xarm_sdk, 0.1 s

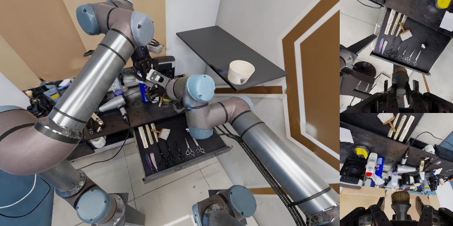R 406 55 473, 63 53 -57, -64 77 0, 64. L 413 62 504, -33 -28 -90, 65 -76 0, 21. Camera -88 -5 921, 62 -2 -78, -3 -100 0
right.set_servo_cartesian([406.5, 55.4, 473.1, 179.6, 55.1, -140.5])
right.set_gripper_position(621)
left.set_servo_cartesian([412.9, 62.0, 504.5, 179.9, 25.3, 40.2])
left.set_gripper_position(200)

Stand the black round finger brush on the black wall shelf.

right.set_servo_cartesian([405.7, 55.3, 474.6, 179.7, 55.1, -140.4])
right.set_gripper_position(220)
left.set_servo_cartesian([412.9, 62.0, 504.7, 179.9, 25.4, 40.1])
left.set_gripper_position(2)
